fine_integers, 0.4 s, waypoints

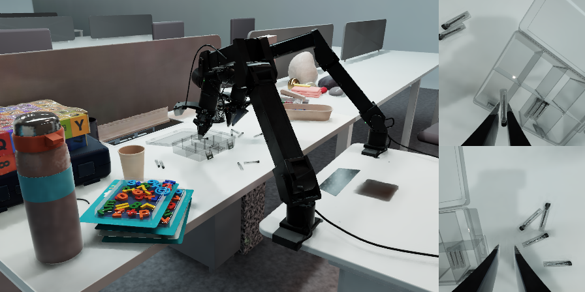R 467 -104 58, 25 4 -97, -17 -98 -9, 19. L 442 99 71, 21 9 -97, 51 -86 3, 9. Camera -282 964 465, 56 -75 -36, -80 -60 0
46747,-10400,5773,-30389,2798,-3742,1892,44214,9898,7101,-29791,-8318,-3579,866

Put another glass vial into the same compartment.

47451,-12999,5773,-30692,4139,-3996,1956,44019,5997,7101,-31395,-4569,-3565,268
